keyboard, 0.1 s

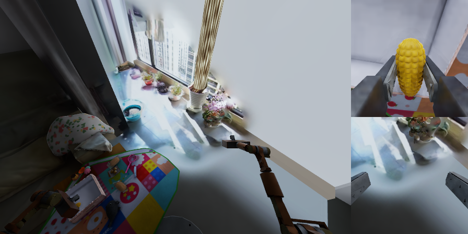R 429 796 524, 0 74 67, 100 -1 1, 84. L -595 913 123, 0 100 0, 84 -1 -54, 23. Base. Camera 995, 1 71 70, 100 -2 0

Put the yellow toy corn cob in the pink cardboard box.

L> f5 x3
